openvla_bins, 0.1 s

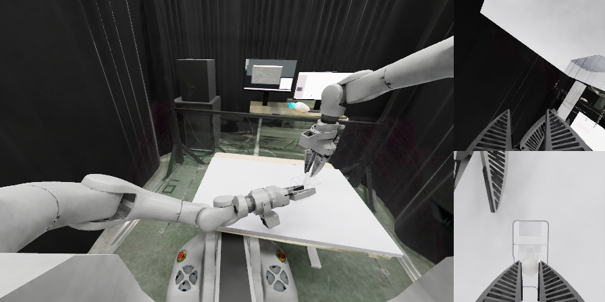R 374 96 696, -1 86 50, -34 -48 81, 23. L 311 150 605, 95 -14 29, -29 3 96, 48. Base. Camera 570, 0 -87 -50

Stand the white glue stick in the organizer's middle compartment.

128 132 130 128 128 128 27 128 128 128 143 126 133 106 128 128 128
